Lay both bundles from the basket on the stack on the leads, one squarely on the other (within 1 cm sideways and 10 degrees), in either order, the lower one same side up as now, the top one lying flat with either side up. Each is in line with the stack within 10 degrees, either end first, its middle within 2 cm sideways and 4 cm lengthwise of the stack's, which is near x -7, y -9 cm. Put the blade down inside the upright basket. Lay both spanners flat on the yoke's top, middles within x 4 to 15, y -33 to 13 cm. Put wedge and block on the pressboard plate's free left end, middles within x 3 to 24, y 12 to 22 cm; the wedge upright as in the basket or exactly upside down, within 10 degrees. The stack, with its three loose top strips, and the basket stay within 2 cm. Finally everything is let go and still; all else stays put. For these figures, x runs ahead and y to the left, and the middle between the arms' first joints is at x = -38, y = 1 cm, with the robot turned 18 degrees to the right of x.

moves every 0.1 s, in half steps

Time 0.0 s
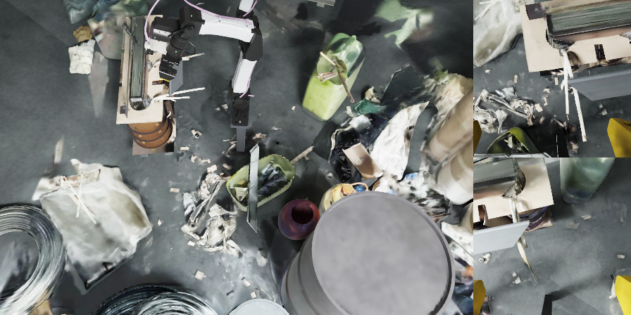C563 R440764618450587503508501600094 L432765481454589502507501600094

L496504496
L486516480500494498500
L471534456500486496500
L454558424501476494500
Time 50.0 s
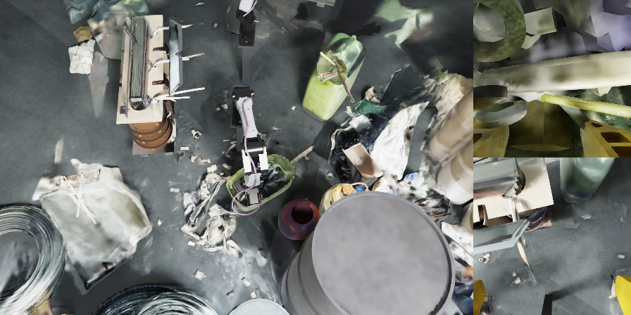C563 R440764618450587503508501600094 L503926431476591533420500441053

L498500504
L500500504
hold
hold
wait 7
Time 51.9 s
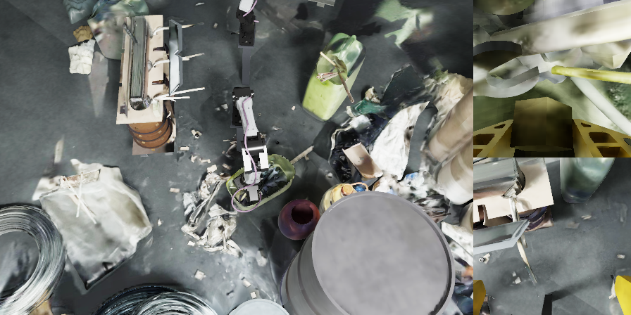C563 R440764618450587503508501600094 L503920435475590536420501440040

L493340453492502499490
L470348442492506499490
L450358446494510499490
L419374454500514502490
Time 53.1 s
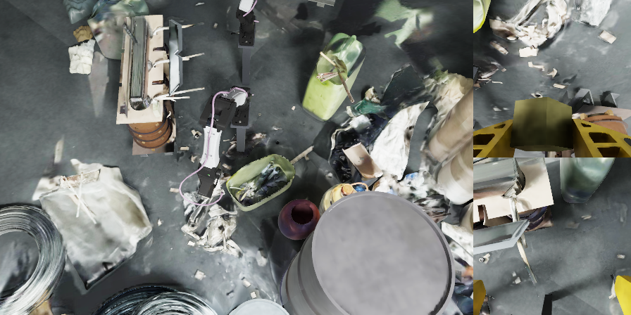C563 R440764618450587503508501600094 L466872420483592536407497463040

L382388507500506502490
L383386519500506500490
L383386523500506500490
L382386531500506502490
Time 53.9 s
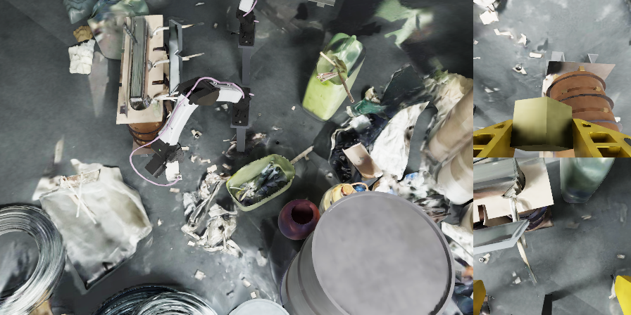C563 R440764618450587503508501600094 L427846430488592538402495480040

L396384567500506502490
L401386571500504502490
L409392576500504502490
L427404574502502500490
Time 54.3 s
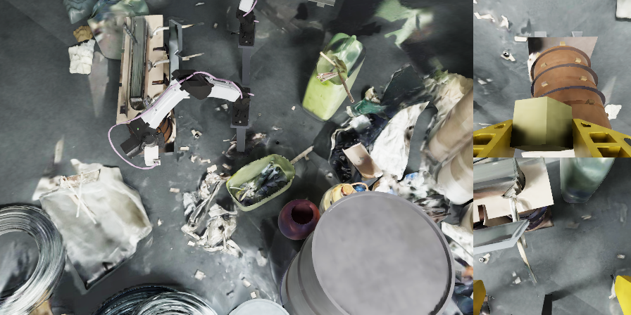C563 R440764618450587503508501600094 L410833441489592538401493488040

L440418570502502500490
L453432561502500498490
L456446565502500496490
L456458569503500494490
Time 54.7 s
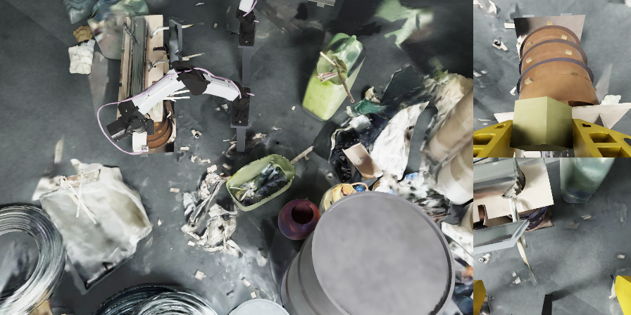C563 R440764618450587503508501600094 L401823450489592538401492491040

L457468576505500493490
L460482582505500493490
L467492581505498491490
L472498571503496490490
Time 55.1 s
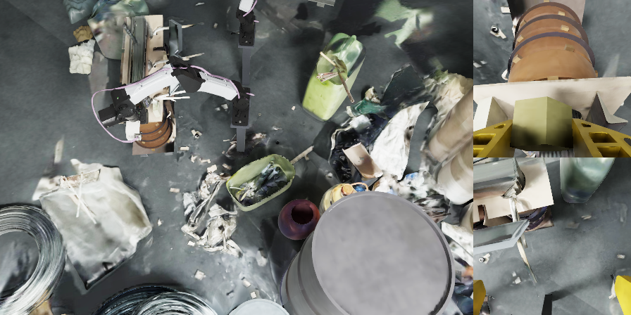C563 R440764618450587503508501600094 L395822463494592540400496495040

L476496556503494494490
L481504540502494496490
L487508529500494498490
L487514523500494500490
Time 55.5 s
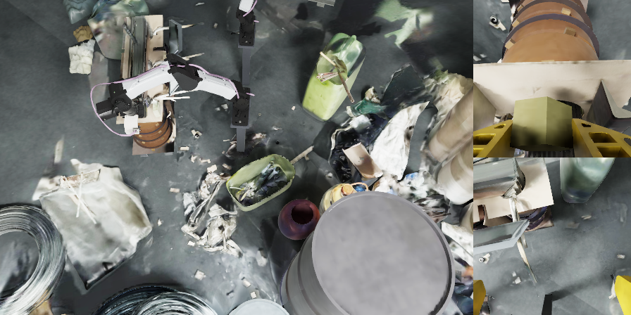C563 R440764618450587503508501600094 L393824469497591540400499495040

L490518519
L488516517
L486510519
L484506518500498502490
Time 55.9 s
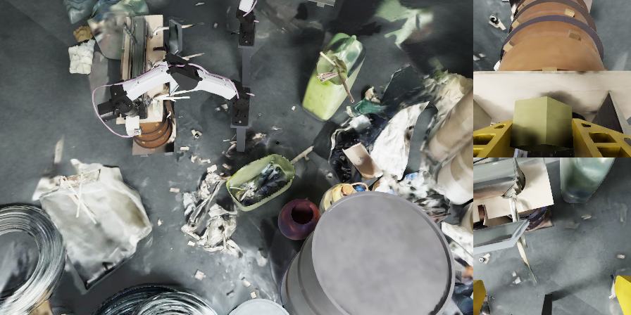C563 R440764618450587503508501600094 L393828471498591541400500493040

L486506519
L486506517
L488502513
L491500511
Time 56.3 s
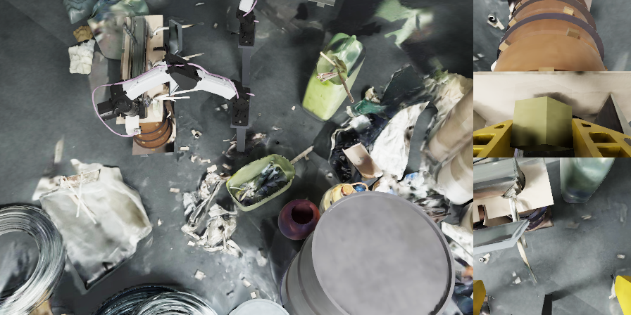C563 R440764618450587503508501600094 L393829472498591541400500493040

L493498509
L493496509
L493496509
L493496509
L493496509
L493494509
L493494509
L493496509
L493494509
L493494509
L493494509
L493494509
L493496509
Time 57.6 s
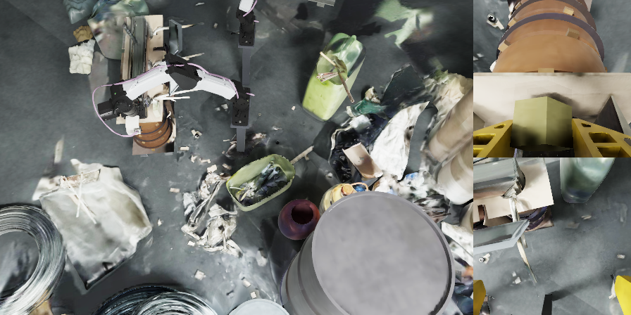C563 R440764618450587503508501600094 L392829472498591541400500493040

L493496509
L493496505
L496496502
L496496500
L496496500
L496496500
L496496500
L496496502
L496496500
L496496500
L496506500
L496514500
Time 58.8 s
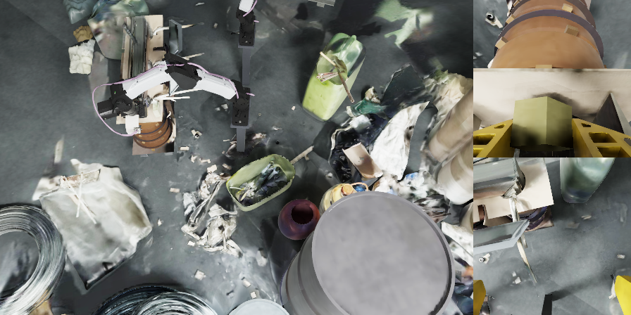C563 R440764618450587503508501600094 L392830473497591541400500493040

L498514500500500502514
L500512500500500500513
L500508500500500500512
L500504500
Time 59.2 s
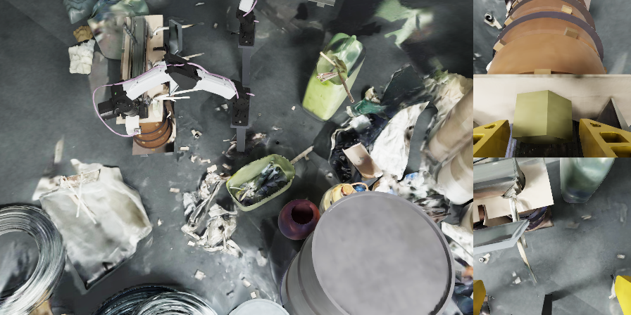C563 R440764618450587503508501600094 L392831473497591541400500492051

L498504500
L498504500
L504474486
L507444473
L516444445500500504500
L525458424497500506500
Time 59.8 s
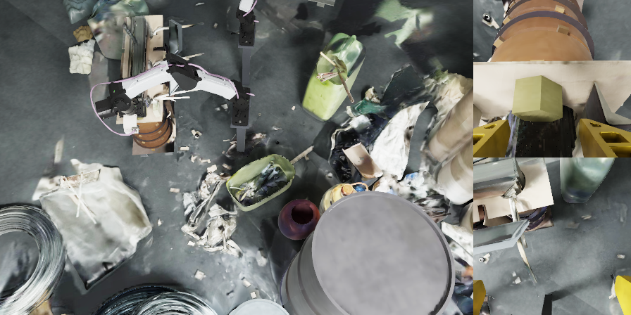C563 R440764618450587503508501600094 L391825469494591540400498492051

L540482412
L544490412498504504500
L544496416495508506500
L543502422495510507500
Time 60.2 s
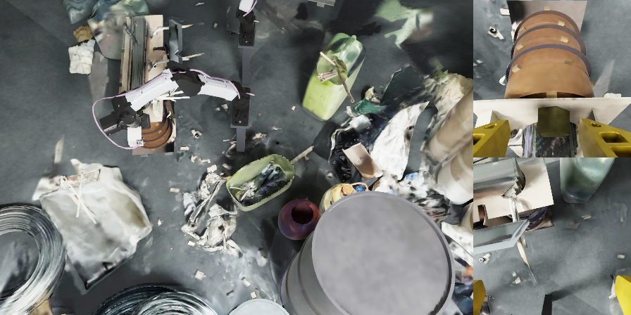C563 R440764618450587503508501600094 L397825455492591541401496489051

L551512427493514505500
L556516430491516507500
L556518432489518509500
L558514430487518511500
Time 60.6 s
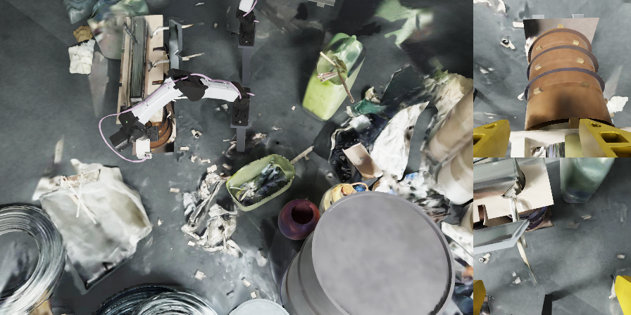C563 R440764618450587503508501600094 L405831446494590542400497491051

L557506428484520514500
L555500428482520516500
L556498430482520516500
L558500430482520514500
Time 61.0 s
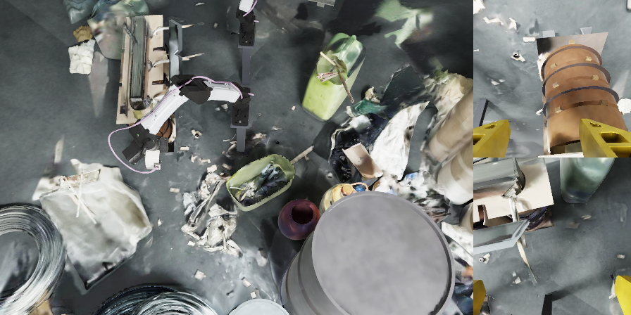C563 R440764618450587503508501600094 L415836437493591541400494496051

L560502434482520514500
L564506437483522512500
L567506439481522512500
L567506439481522512500
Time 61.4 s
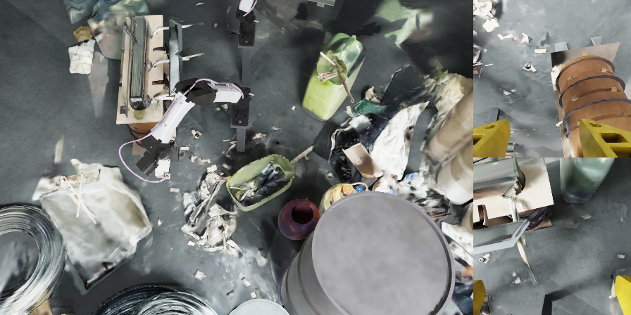C563 R440764618450587503508501600094 L427842428492591540400491502051

L569506441481522512495
L571506442481522512495
L571508446481522512500
L572508450481522512500
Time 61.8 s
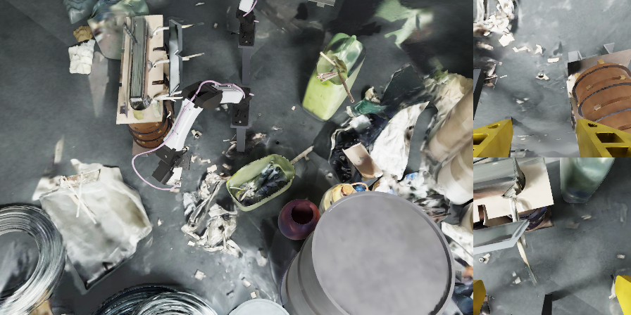C563 R440764618450587503508501600094 L439847422491592538401487508047

L574510452481522512500
L574510452481522510500
L576510454479522510500
L577512456479524510500
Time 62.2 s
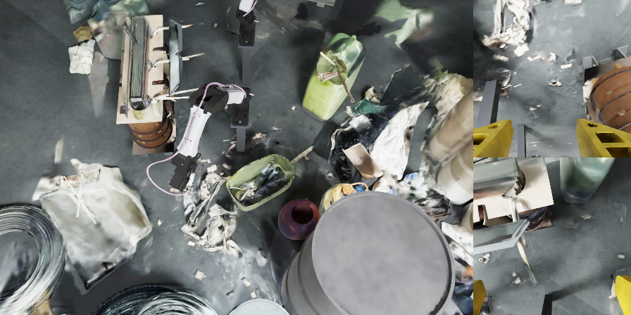C563 R440764618450587503508501600094 L449852418490593536402484513047

L577512462479524508500
L579514463479524508500
L580514465479524508500
L578514469479524508500
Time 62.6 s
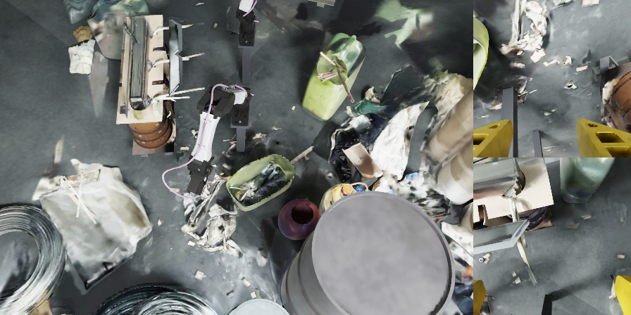C563 R440764618450587503508501600094 L462857416489593535404481520047

L580514471479524508500
L581516475477524507500
L581516477477524505500
L581518479477524505494
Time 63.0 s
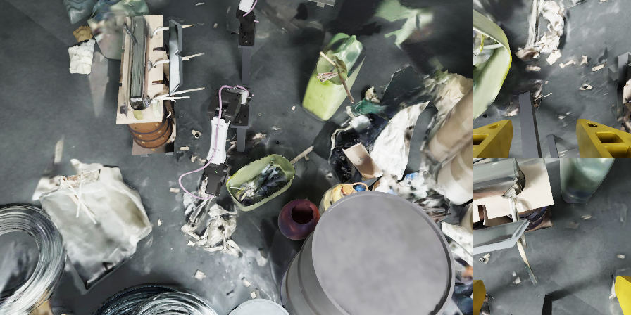C563 R440764618450587503508501600094 L477863416487594532406478527046

L581520479477526505494
L580520483477526505500
L582522489479526504500
L581526495479526504500
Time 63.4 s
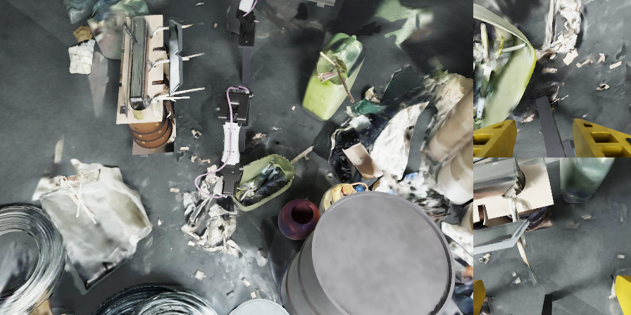C563 R440764618450587503508501600094 L489869418486595528409476534042

L579528497480526502500
L580532503482526502500
L580534507482528502500
L579538513484528500500
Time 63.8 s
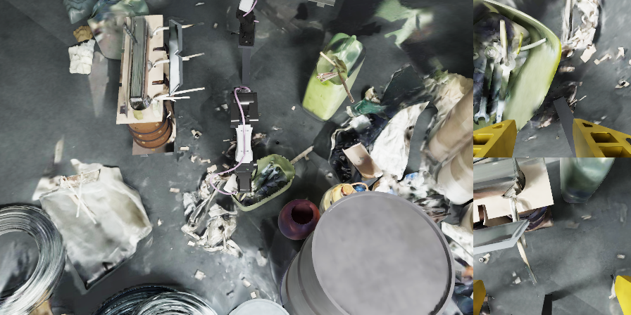C563 R440764618450587503508501600094 L501874420485596523413476542042

L576544525486528500500
L575548531486528500500
L573546532486528500500
L571546532486528500495
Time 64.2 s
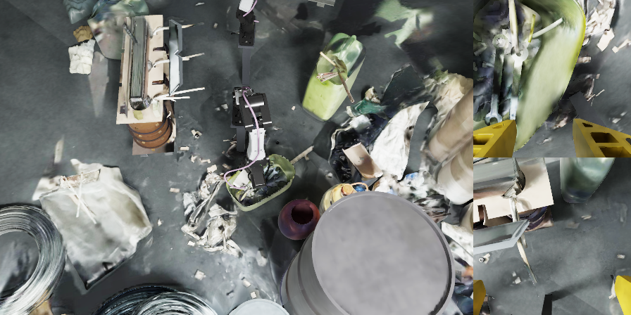C563 R440764618450587503508501600094 L511880427484596521417475550041

L569548534484530498495
L564548536484530498500
L560554539486528498500
L554560534486528498500
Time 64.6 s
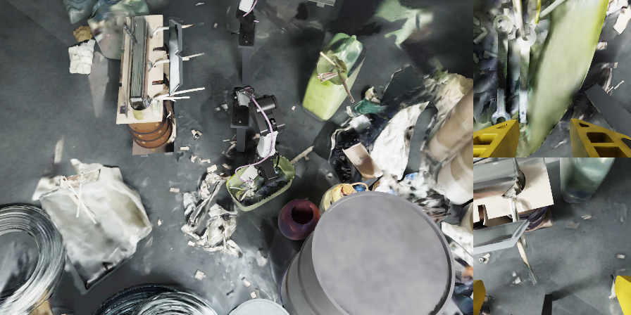C563 R440764618450587503508501600094 L520888435483597518422476557037

L549560530486526498500
L536544518488522497500
L526540505491518495500
L519538494493514495500
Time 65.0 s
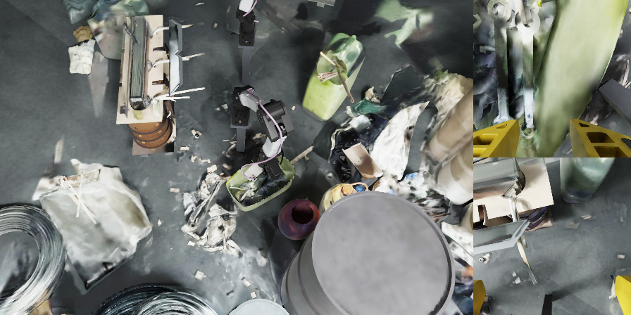C563 R440764618450587503508501600094 L524896439484597515425478563037

L515540494494510495500
L513536495496508496500
L513528493496508496500
L513522495496506496500
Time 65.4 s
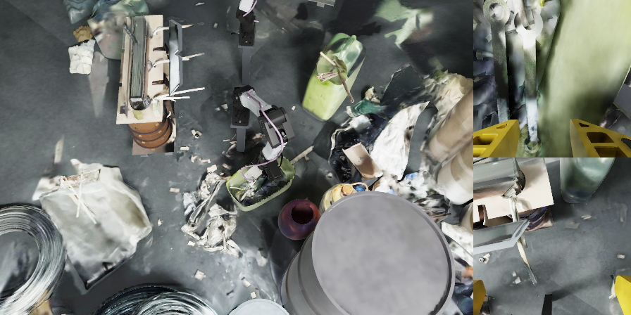C563 R440764618450587503508501600094 L524902439484598515427478565037

L513520495496506496500
L510520499498506496500
L510520501498506496500
L510518501498504496500
